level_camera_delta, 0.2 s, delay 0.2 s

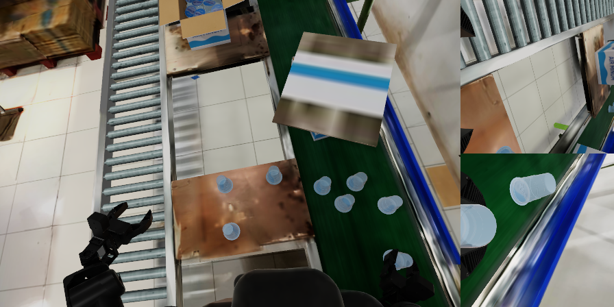R 408 983 -6, 48 55 69, 81 3 -59, 42. L -462 847 166, 24 56 79, 96 -1 -28, 94. Camera 1032, -15 92 37, 99 16 0

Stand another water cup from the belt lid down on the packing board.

R439418539505477505481
